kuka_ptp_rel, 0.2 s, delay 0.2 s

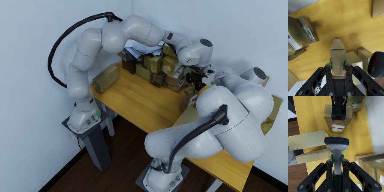R joints 52 -30 -67 -148 -9 134 -87, 428 -345 204, 6 36 -93, 99 -14 1, 32. L joints -37 28 -11 -95 5 121 -34, 462 -179 184, -2 1 -100, -25 -97 0, 44. Camera -408 -445 1113, 52 39 -76, 60 -80 0

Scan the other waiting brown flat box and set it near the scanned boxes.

R: GRIP(0.2)
L: PTP_REL {A1 0.02, A2 0.05, A3 -0.01, A4 0.08, A5 -0.02, A6 -0.08, A7 0.05}
L: GRIP(70.6)
